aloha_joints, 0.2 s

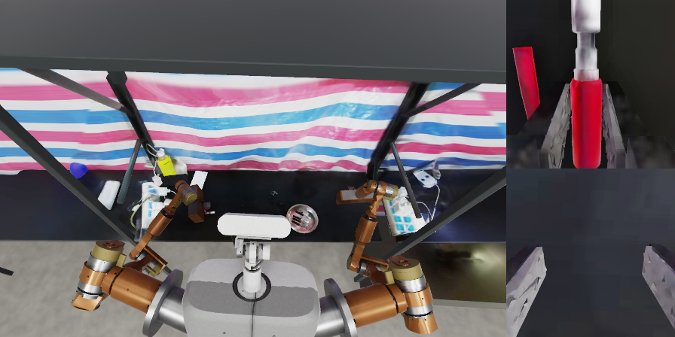R joints 150 -83 -61 -107 -1 124 -19, 481 -423 118, 26 0 -97, 12 -99 3, 44. L joints 33 85 -71 -99 -27 111 34, 426 269 25, 3 -19 -98, -98 -18 1, 12. Camera -132 -15 1280, 55 4 -83, 6 -100 0
[0.576, 1.482, -1.242, -1.725, -0.472, 1.936, 0.590, 0.15, 2.624, -1.444, -1.066, -1.866, -0.019, 2.164, -0.339, 0.53]

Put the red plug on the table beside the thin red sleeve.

[0.581, 1.477, -1.237, -1.722, -0.471, 1.925, 0.596, 0.07, 2.624, -1.444, -1.066, -1.866, -0.019, 2.164, -0.339, 0.52]
